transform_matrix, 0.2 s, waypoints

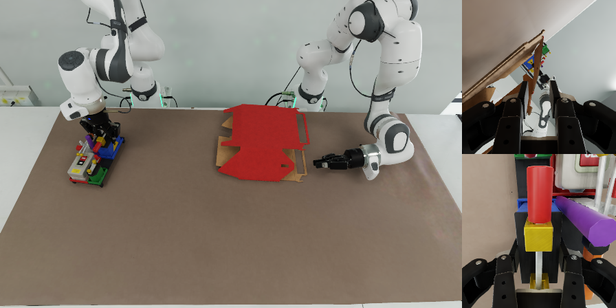R 384 -472 78, 1 -2 -100, -18 -98 2, 47. L 476 327 52, 9 -99 -14, 78 -1 62, 26. Camera 1059 -56 891, -60 5 -80, 3 100 4
right matrix: 0.983 -0.183 0.012 0.384 -0.183 -0.983 -0.021 -0.472 0.015 0.019 -1.000 0.078; gripper: 0.047
left matrix: 0.617 0.782 0.089 0.476 0.162 -0.015 -0.987 0.327 -0.770 0.624 -0.136 0.052; gripper: 0.026

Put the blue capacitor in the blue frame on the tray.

right matrix: 0.981 -0.192 0.003 0.383 -0.192 -0.981 0.005 -0.472 0.002 -0.006 -1.000 0.078; gripper: 0.062
left matrix: 0.617 0.782 0.091 0.473 0.164 -0.014 -0.986 0.291 -0.770 0.623 -0.137 0.052; gripper: 0.027
